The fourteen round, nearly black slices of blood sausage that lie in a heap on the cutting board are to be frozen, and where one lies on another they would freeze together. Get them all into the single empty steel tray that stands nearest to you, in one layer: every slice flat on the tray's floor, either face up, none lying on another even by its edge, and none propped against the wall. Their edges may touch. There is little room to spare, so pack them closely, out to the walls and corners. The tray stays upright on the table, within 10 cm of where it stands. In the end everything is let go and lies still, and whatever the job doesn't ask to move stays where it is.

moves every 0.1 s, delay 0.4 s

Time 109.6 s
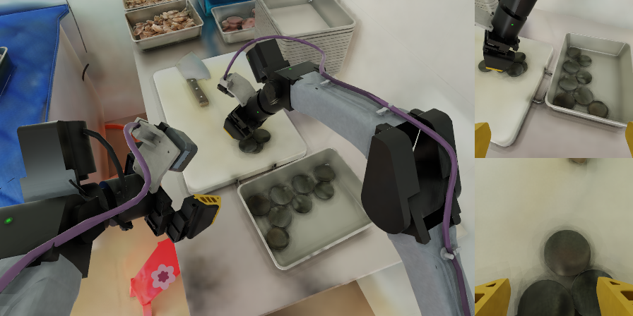C554 R501635375454581536562500578058 L487593309568548556564497423093

R490477519511504504500
R490477519511503504500
R491479517510503504500
R493483513507502503500
R497491507504501502500
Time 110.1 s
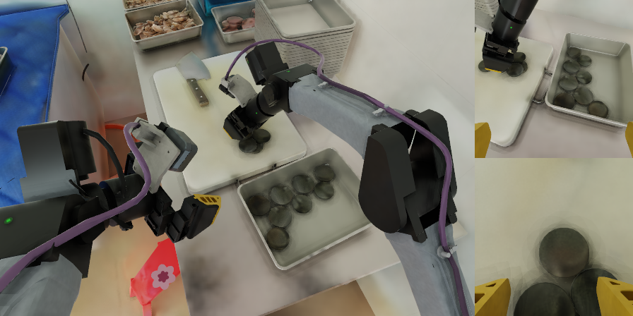C554 R501636375454581538565501576058 L487593309568548556564497423093

R499496504
R501501500
R501503499
R501503498
R501503498
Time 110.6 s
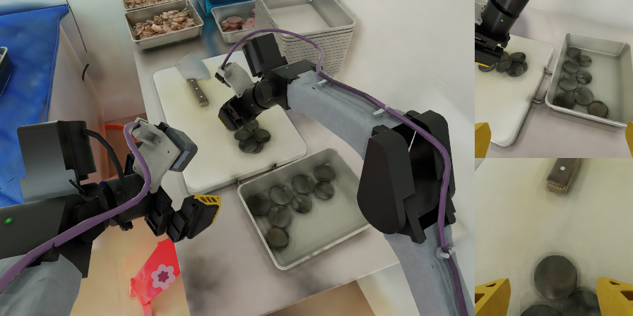C554 R498630380452575545567497575058 L487593309568548556564497423093

R501503498
R501503498
R501503498
R501503498
R501503498
R501503498
R501503499
R502503499
R501503499
R501503499
R501502499
R501502499
R500507501
R499511504
R497518506
R496524507
R496521508
R496515507502500501500
R497510506
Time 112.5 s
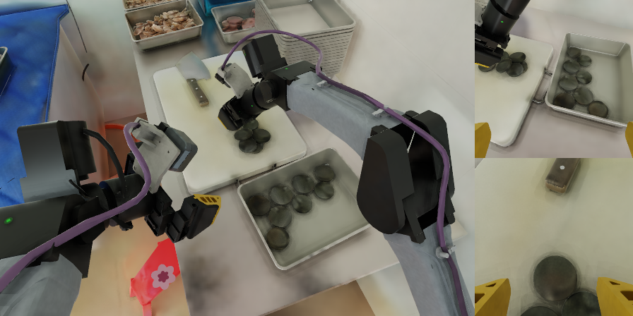C554 R498633380453576544567498575058 L487593309568548556564497423093

R498510504501500501500
R498511503
R499510503
R499507503
R499504503
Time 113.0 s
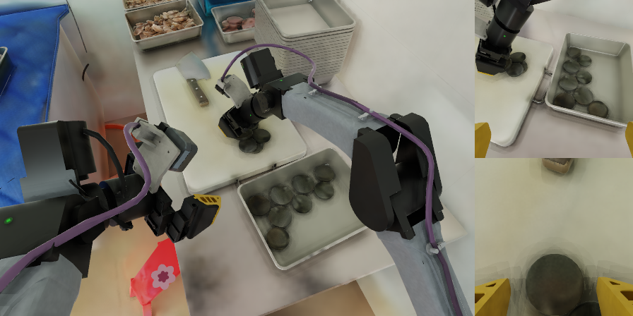C554 R498640380453577543567498575058 L487593309568548556564497423093

R499503503
R499503503
R499503502
R500503501
hold
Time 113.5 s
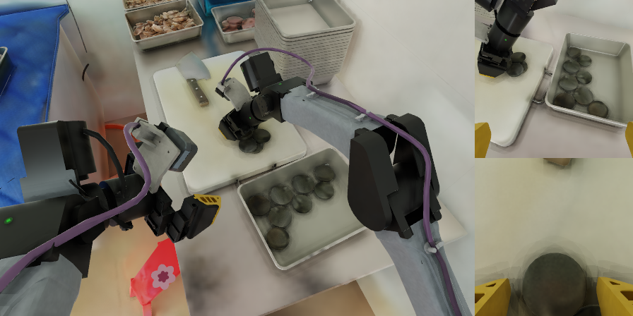C554 R498642381453577543567498575058 L487593309568548556564497423093

hold
hold
hold
R501501500499500499481
R501501500499500499481
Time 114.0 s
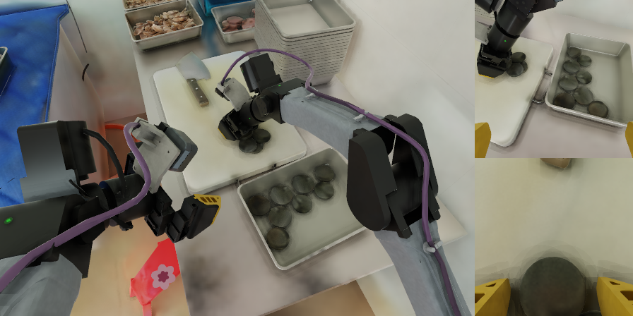C554 R497642381453576544567498575058 L487593309568548556564497423093

R500493500500500500490
R499484501501500501495
R499464503505500503495
R499444504508501504494
R508426496503512506504
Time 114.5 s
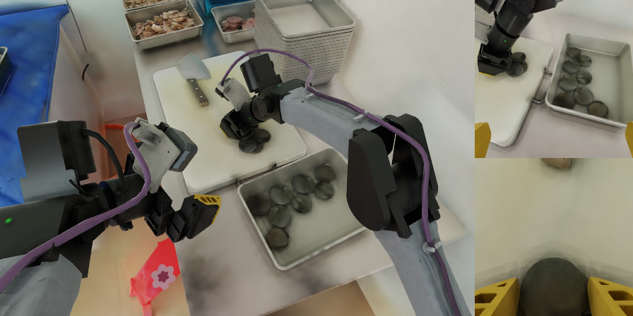C554 R497642381452576544566498575045 L487593309568548556564497423093

R517409488497524509500
R531414476488539509500
R540430467482549508500
R548458456477556506500
R553482448473560503500
R559491442474564500500
R563486440479566497500
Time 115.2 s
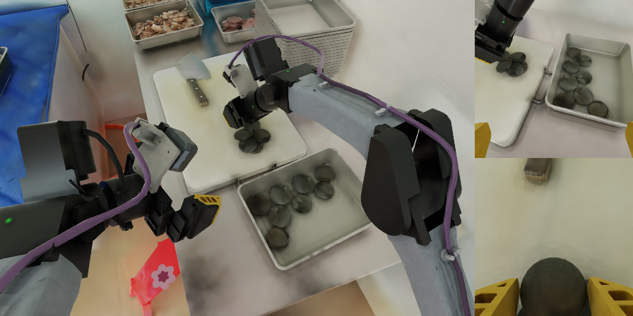C554 R504626378462578550585508553045 L487593309568548556564497423093

R568476436486568494500
R570467435492569491500
R573462433499570487500
R576463432503569483500
R580468429508567478500
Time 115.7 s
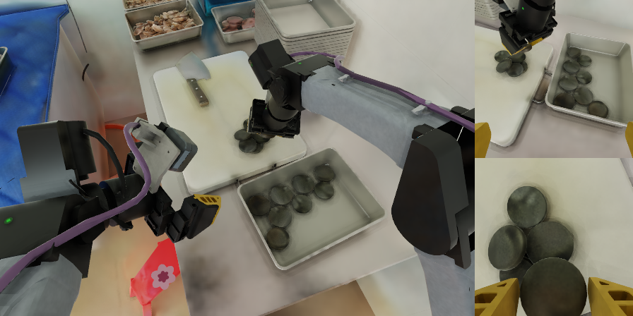C554 R524631359497593536597511478045 L487593309568548556564497423093

R582472428512564474500
R570484441514549479500
R556493455516533485500
R539496471515519492500
R525496485516510497500
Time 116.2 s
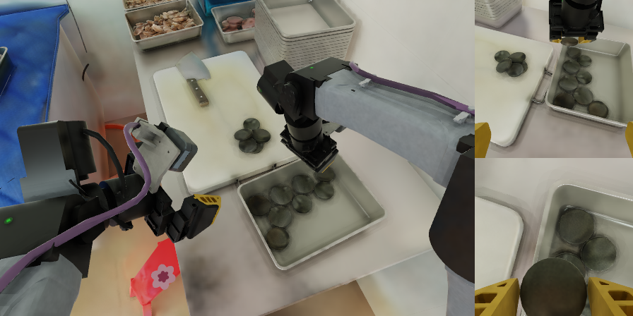C554 R547628336539590520551497414045 L487593309568548556564497423093

R515491497515505500500
R511488499513503500500
R509482501510502500500
R509479500508502499500
R509477499506501498500
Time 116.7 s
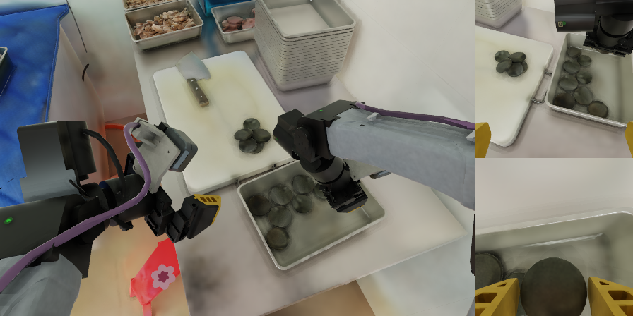C554 R560635323553583515527500404045 L487593309568548556564497423093

R510478498505501498500
R511478496504501497500
R511478496504501497500
R510479496503501497500
R508486495501501497500
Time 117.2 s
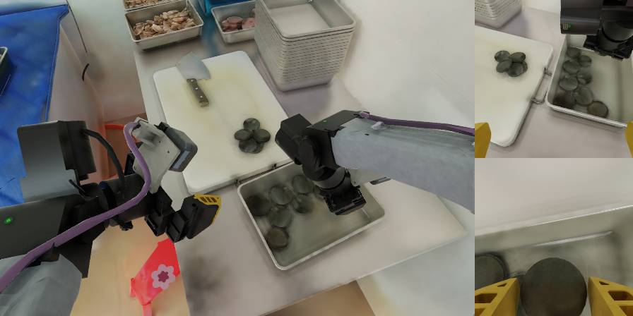C554 R560637324551584519526506404045 L487593309568548556564497423093

R506494494498501497500
R504499495498501498500
R502501497
hold
hold
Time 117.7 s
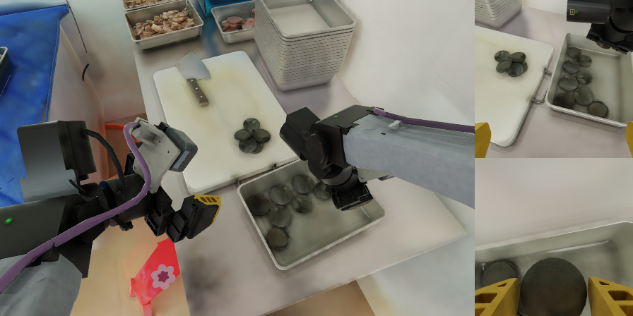C554 R562631324553582523525511404045 L487593309568548556564497423093

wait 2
R500508500498500499500
R501515501496500498500
R502527501493501497500
R503540502491501496500
R502543502491501496500
R499540504493500497500
R496530506497500499500
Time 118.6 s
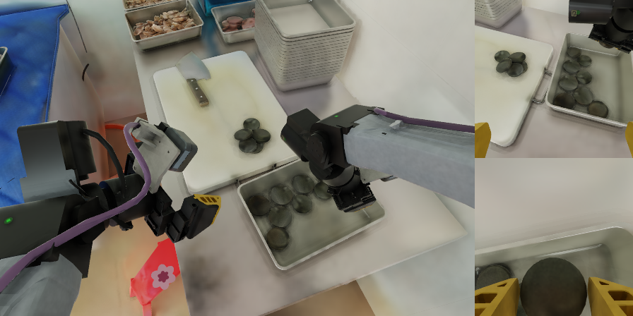C554 R563632323554581521524508403045 L487593309568548556564497423093

R496525506
R496519506
R496515505
R497514504
R497514503
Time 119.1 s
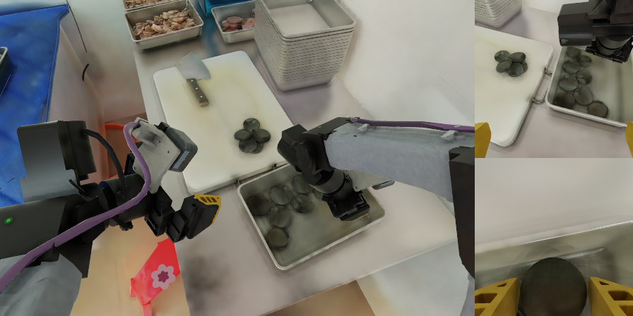C554 R565642322559580512523498403045 L487593309568548556564497423093

R498514502
R498514502
R498512502
R498507501
R499503501
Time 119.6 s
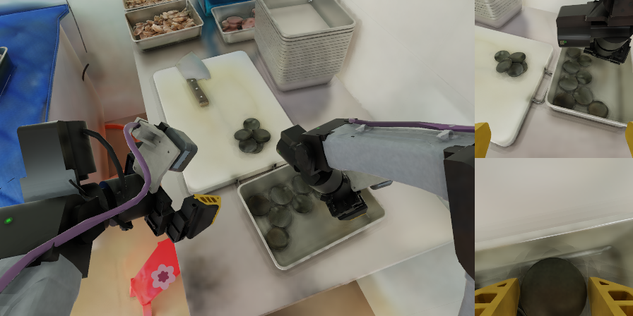C554 R564644323559580513523499403045 L487593309568548556564497423093

hold
hold
hold
hold
R499500501
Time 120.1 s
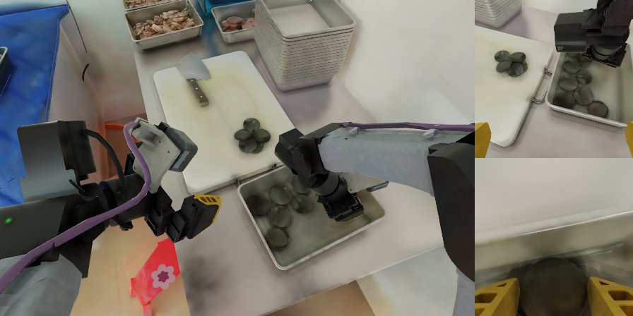C554 R564646324558580513523499403045 L487593309568548556564497423093

R499500504501499500500
R499500505
R498499506503499500500
R499499505
R499499505
R500498503501499499514
R500498503
R499492503502499500500
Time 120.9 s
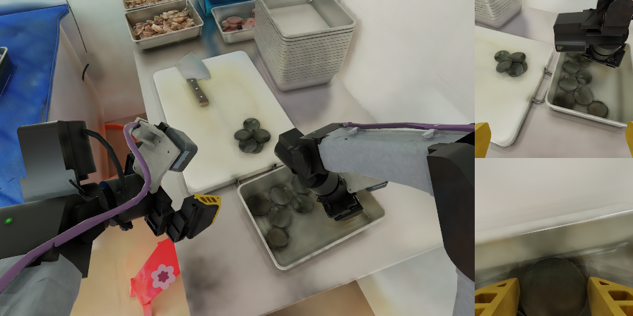C554 R563646325558580514523500403045 L487593309568548556564497423093

R498486503503499501491
R497471504507498503491
R495456504510498504494
R482444519510489508512
R471439531508481509513
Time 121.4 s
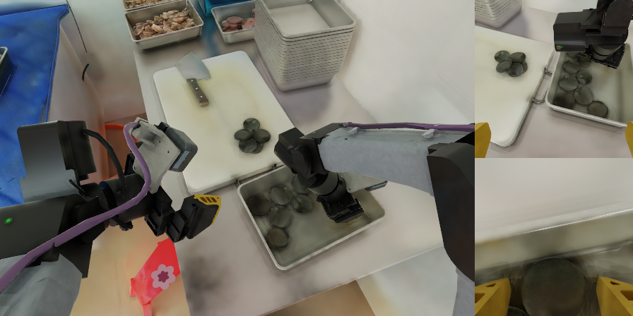C554 R563646325558580514523501403054 L487593309568548556564497423093

R454448549503469508508
R441458559499461508500
R432471563496453505500
R428487564494449501500
R425496563495445497500
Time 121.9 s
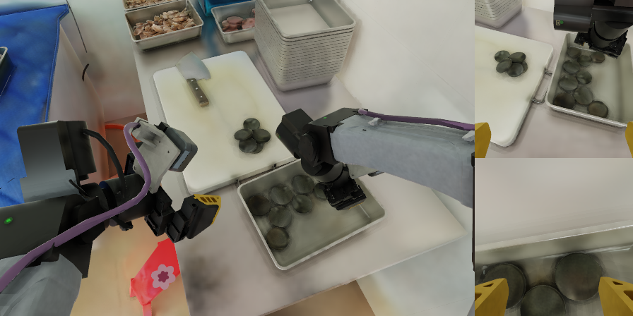C554 R558633334549582528534512407061 L487593309568548556564497423093

R422494565498442497500
R423489562503443496500
R426486558506445496500
R435489547508451495500
R441492539508457496500
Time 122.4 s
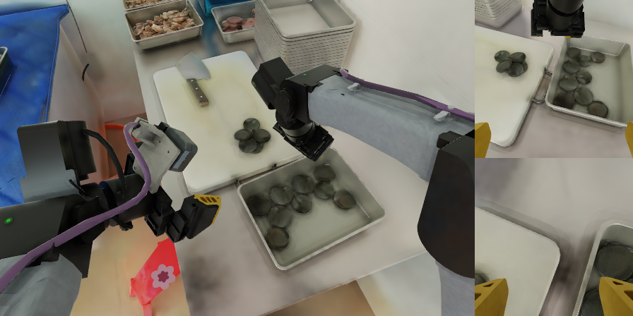C554 R536629359528585544579506438061 L487593309568548556564497423093

R456498525506469498500
R467499517505480500500
R475495510504488503500
R477489510505492505500
R478485510506494506500
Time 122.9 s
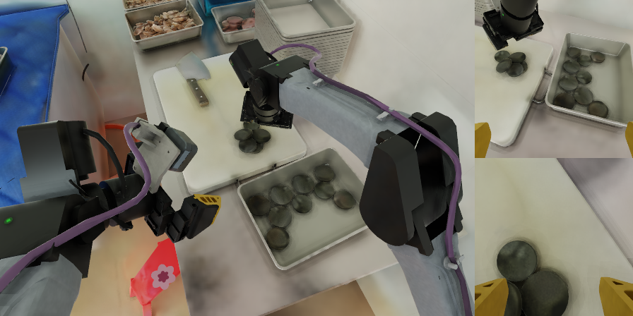C554 R519631375509583554599498486061 L487593309568548556564497423093

R479484510506495506500
R479485509506495506500
R479485509506495506500
R482488507505496506500
R487492505504497504500
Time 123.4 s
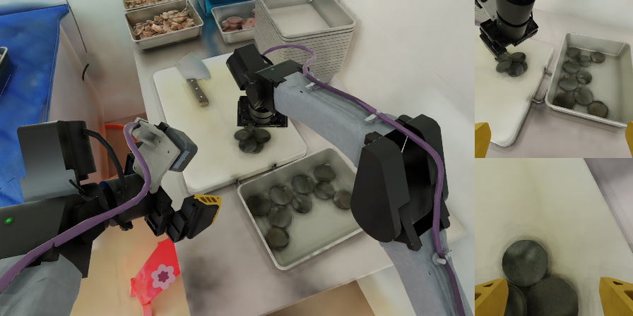C554 R518633376508584554600495493061 L487593309568548556564497423093

R493496504502499503500
R498497503
R500499502
R502501500
R503502500
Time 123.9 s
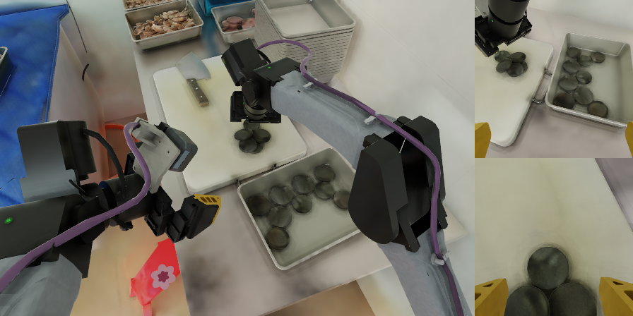C554 R512630377501582558600500497061 L487593309568548556564497423093

R503502499
R503502499
R503502499
R502502499
R502502499
R502502499
R502502499
R501502499
R501502499
R501502499
R501502499
R501502499
R501507502500500499495
R502513506501500499495
R501521509
R500527511
R501527509500501499500
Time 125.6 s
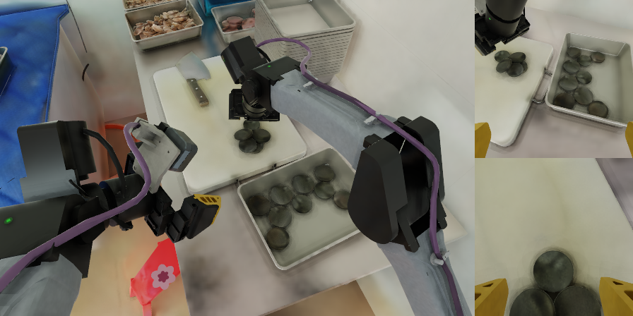C554 R512629378500581558600501497060 L487593309568548556564497423093

R502524507500501498500
R503518505500500499500
R503513505500500499500
R503510504
R503508504
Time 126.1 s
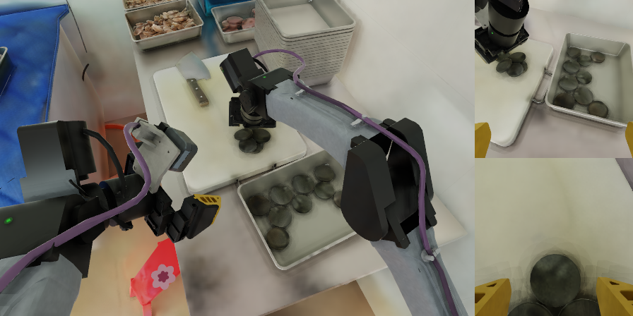C554 R511638379501582557600500497057 L487593309568548556564497423093

R503505504
R503504504
R503503504
R503503503
R503503503
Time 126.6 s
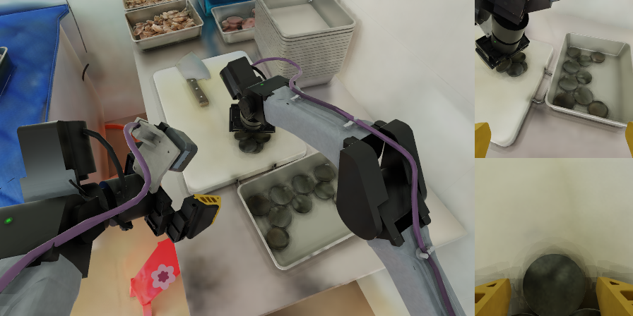C554 R511642379502583556600500497057 L487593309568548556564497423093

R504503503
R503502503
R502502502
hold
hold
